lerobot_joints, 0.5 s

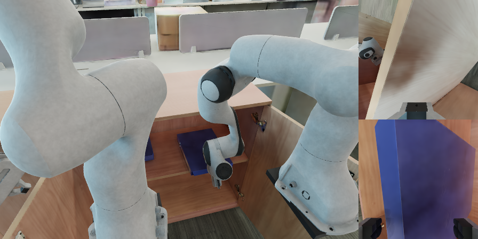R joints 29 96 -7 -89 -147 134 140, 427 -162 46, 71 -14 -69, 69 -3 72, 77. L joints 39 42 23 -129 -55 119 -44, 212 557 373, 23 -63 -74, -25 70 -67, 0. Camera -304 201 941, 78 -20 -59, -24 -97 0
{"right_j1.pos": 28.8, "right_j2.pos": 96.1, "right_j3.pos": -7.0, "right_j4.pos": -88.5, "right_j5.pos": -147.2, "right_j6.pos": 134.0, "right_j7.pos": 140.1, "right_grip.pos": 99, "left_j1.pos": 39.4, "left_j2.pos": 42.3, "left_j3.pos": 23.4, "left_j4.pos": -129.4, "left_j5.pos": -54.6, "left_j6.pos": 119.3, "left_j7.pos": -44.2, "left_grip.pos": 0}

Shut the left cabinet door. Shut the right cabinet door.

{"right_j1.pos": 32.6, "right_j2.pos": 96.0, "right_j3.pos": -4.7, "right_j4.pos": -97.6, "right_j5.pos": -145.8, "right_j6.pos": 114.3, "right_j7.pos": 144.3, "right_grip.pos": 100, "left_j1.pos": 39.4, "left_j2.pos": 42.3, "left_j3.pos": 23.4, "left_j4.pos": -129.4, "left_j5.pos": -54.6, "left_j6.pos": 119.3, "left_j7.pos": -44.2, "left_grip.pos": 0}
